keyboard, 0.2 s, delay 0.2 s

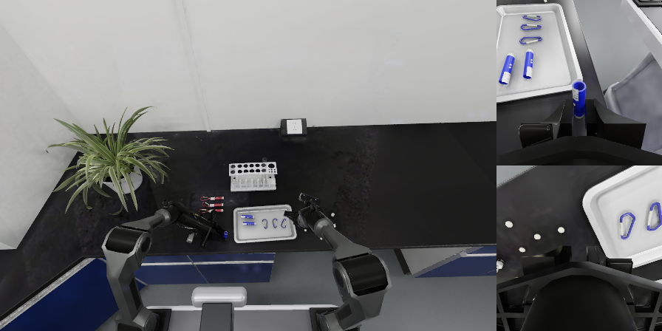R 197 865 400, 7 94 33, -93 -6 37, 18. L -130 877 351, 75 64 -17, -17 -7 -98, 12. Camera 921, -2 77 63, 100 3 0

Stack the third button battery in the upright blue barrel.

R> d4 f4 s1 L> x12
